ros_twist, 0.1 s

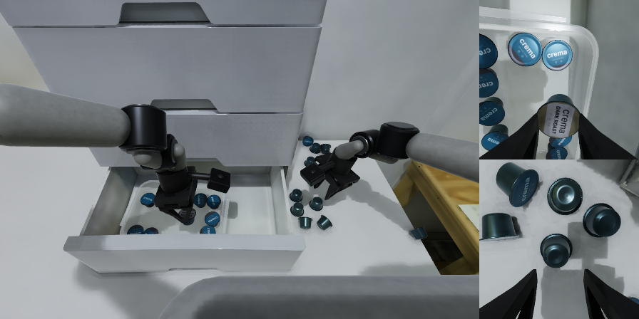R 456 -171 60, -9 19 -98, 89 46 0, 41. L 348 180 128, -14 -7 -99, -99 0 14, 34. Base. Camera 64 61 589, 70 0 -72, 0 -100 0

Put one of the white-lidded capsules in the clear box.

right_twist: {linear: {x: -0.003, y: 0.002, z: -0.011}, angular: {x: 0.01, y: 0.02, z: -0.01}}
right_gripper: {position: 0.043}
left_twist: {linear: {x: 0.000, y: 0.000, z: 0.000}, angular: {x: 0.00, y: 0.00, z: 0.00}}
left_gripper: {position: 0.032}
cmd_vel: {linear: {x: 0.000, y: 0.000}, angular: {z: 0.00}}
